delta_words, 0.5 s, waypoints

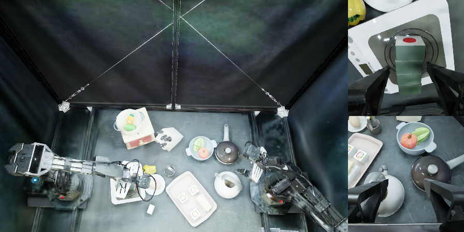R 305 1111 314, -66 70 27, 44 6 90, 59. L -202 1180 239, 0 100 1, -15 1 -99, 55. Camera 1247, 1 90 44, 100 -2 0

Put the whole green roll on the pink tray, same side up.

R down 1 near 1 tipaway 0 L down 8 tipaway 0 open 1
